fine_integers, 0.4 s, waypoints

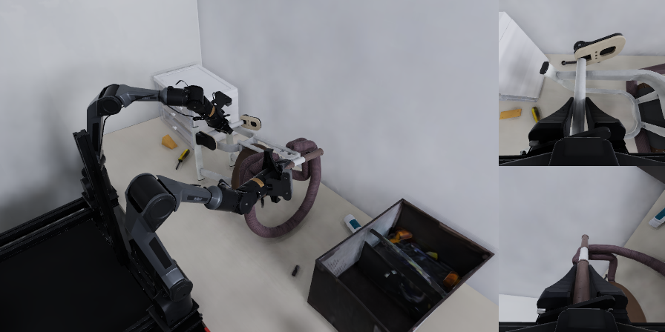R 419 -244 298, 97 22 -7, -1 -25 -97, 17. L 446 126 236, 58 15 -80, 8 -99 -13, 19. Camera -182 -852 953, 48 63 -61, 79 -61 0
41912,-24412,29796,-15229,9307,-11931,1721,44627,12604,23574,-28478,-615,-9136,1873

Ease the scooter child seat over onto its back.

41905,-24407,29795,-15226,9302,-11930,0,44615,12402,23239,-28495,-609,-9111,0
